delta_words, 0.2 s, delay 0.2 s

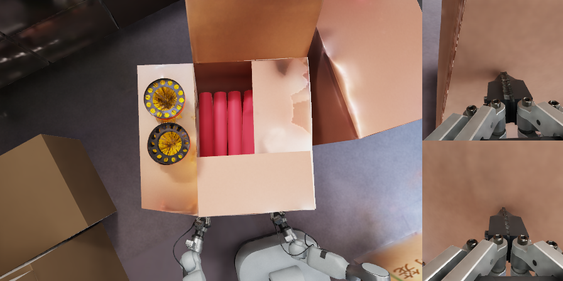R 344 1404 -241, -39 37 84, 80 -32 51, 0. L -11 1334 -261, 32 44 84, 91 -38 -14, 0. Camera 1794, 0 100 8, 100 0 0

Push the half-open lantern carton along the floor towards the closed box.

R right 1 up 1 near 8 L right 1 down 2 near 10 tipaway 0
